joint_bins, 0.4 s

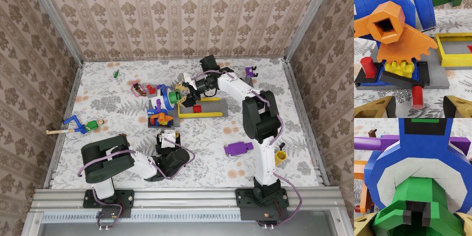R joints 23 125 100 -37 -59 -58, 401 17 144, -11 88 -45, 99 12 -1, 63. L joints -69 101 29 36 -67 -34, 254 63 72, 97 3 -25, 3 -100 -1, 42. Camera -158 1 948, 49 3 -87, 0 -100 -3

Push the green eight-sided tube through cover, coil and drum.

127 133 137 117 125 121 60 128 128 128 128 128 128 115
